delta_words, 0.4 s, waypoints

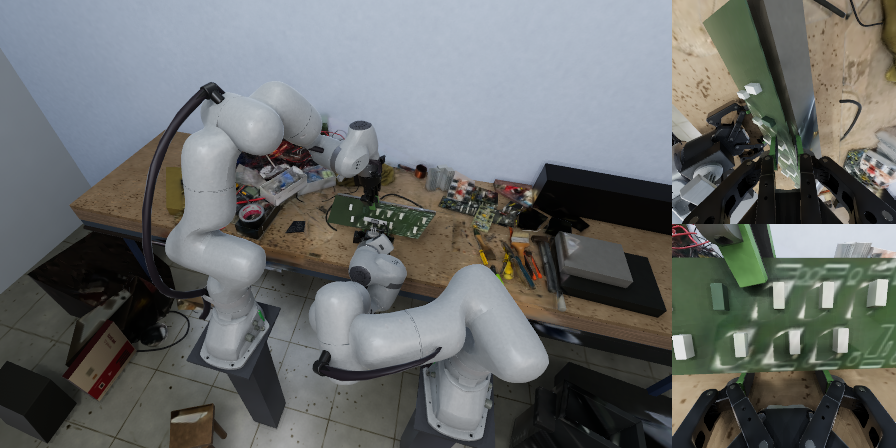R 155 1005 928, 24 38 89, 97 -1 -26, 87. L 140 888 965, 19 98 4, 46 -13 88, 27. Camera 1014, 0 72 70, 100 0 0

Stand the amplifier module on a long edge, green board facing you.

R right 2 up 3 away 2 tipaway 0 close 1 L right 3 down 7 near 4 tipnear 1 tipleft 2 close 1
